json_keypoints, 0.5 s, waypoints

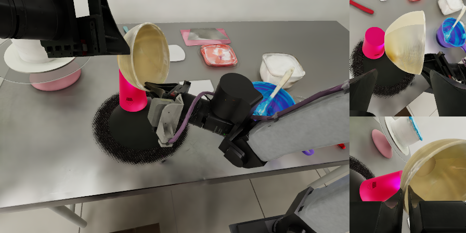R 319 -42 176, 51 86 4, 39 -28 88, 5. L 316 33 283, 63 -63 -46, -51 -78 37, 85. Camera -15 -19 502, 59 -16 -79, -17 -98 8
{"right": {"points": [257.3, -145.0, 170.6, 313.6, -38.4, 164.6, 323.5, -45.4, 186.8]}, "left": {"points": [240.7, 107.7, 338.8, 289.3, -8.3, 302.4, 342.6, 73.5, 264.1]}}

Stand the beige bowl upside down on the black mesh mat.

{"right": {"points": [257.3, -145.0, 170.4, 314.6, -39.1, 166.7, 322.4, -44.6, 184.3]}, "left": {"points": [248.7, 84.8, 302.3, 296.6, -31.8, 266.9, 350.1, 49.1, 227.6]}}
